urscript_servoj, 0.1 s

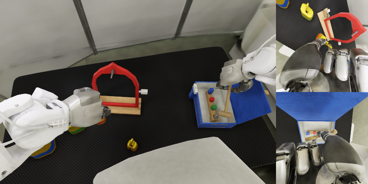R joints 149 -41 -91 97 -105 -3 22, 423 -394 163, -7 -42 -91, -79 -53 30, 7, tips -39 -89 194, -37 -102 195, -20 -77 99, -1 -80 93, 17 -86 82. L joints 146 -54 -56 119 -138 -11 20, 417 130 266, 56 0 -83, 11 -99 7, 15, tips -42 85 194, -42 109 194, -21 76 101, -1 78 95, 16 83 83. Camera 176 45 780, 46 -11 -88, -23 -97 0
servoj([2.5998, -0.7204, -1.5950, 1.6849, -1.8330, -0.0561, 0.3825]) # right
rq_move(237) # right
set_thumb([-0.039, -0.089, 0.194]) # right
set_index([-0.037, -0.102, 0.195]) # right
set_middle([-0.020, -0.077, 0.099]) # right
set_ring([-0.001, -0.080, 0.093]) # right
set_little([0.017, -0.086, 0.082]) # right
servoj([2.5427, -0.9400, -0.9690, 2.0826, -2.4073, -0.2001, 0.3405]) # left
rq_move(214) # left
set_thumb([-0.042, 0.085, 0.194]) # left
set_index([-0.042, 0.109, 0.194]) # left
set_middle([-0.021, 0.076, 0.101]) # left
set_ring([-0.001, 0.078, 0.095]) # left
set_little([0.016, 0.083, 0.083]) # left

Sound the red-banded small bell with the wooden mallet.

servoj([2.5702, -0.7073, -1.6180, 1.6528, -1.8909, -0.0806, 0.3815]) # right
rq_move(255) # right
set_thumb([-0.039, -0.088, 0.194]) # right
rq_move(255) # left
